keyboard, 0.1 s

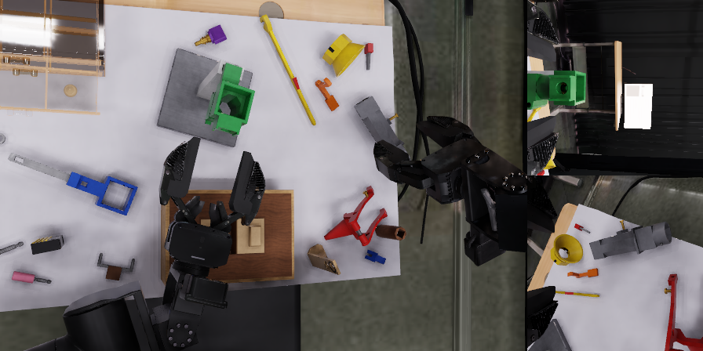R 444 674 96, -4 88 47, -88 19 -43, 62. L 150 659 66, 25 0 97, 97 -1 -25, 63. Camera 876, 30 95 4, 95 -30 0

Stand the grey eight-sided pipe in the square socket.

R> d2 f8 w2 l2 L> x1
